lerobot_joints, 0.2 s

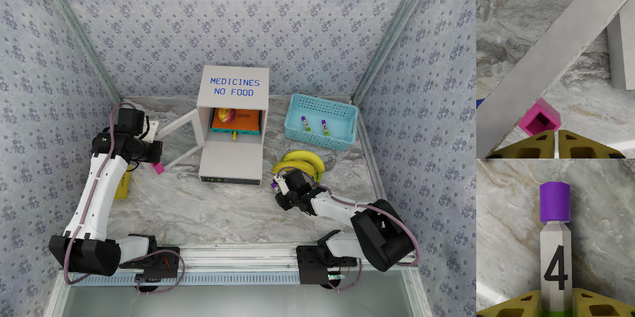R joints 30 74 22 -10 -1 -1, 223 -175 14, 40 24 -89, 52 -86 0, 16. L joints -8 71 77 -68 2 2, 285 270 250, 46 -7 -89, -14 -99 1, 0. Camera -161 -1 978, 50 0 -86, -1 -100 0
{"right_j1.pos": 30.0, "right_j2.pos": 74.2, "right_j3.pos": 21.9, "right_j4.pos": -9.9, "right_j5.pos": -0.9, "right_j6.pos": -1.1, "right_grip.pos": 17, "left_j1.pos": -7.9, "left_j2.pos": 71.2, "left_j3.pos": 77.0, "left_j4.pos": -67.6, "left_j5.pos": 1.5, "left_j6.pos": 2.0, "left_grip.pos": 0}

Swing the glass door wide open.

{"right_j1.pos": 30.0, "right_j2.pos": 74.2, "right_j3.pos": 21.9, "right_j4.pos": -9.9, "right_j5.pos": -0.9, "right_j6.pos": -1.1, "right_grip.pos": 0, "left_j1.pos": -0.9, "left_j2.pos": 79.2, "left_j3.pos": 83.6, "left_j4.pos": -63.9, "left_j5.pos": 4.2, "left_j6.pos": 7.0, "left_grip.pos": 0}
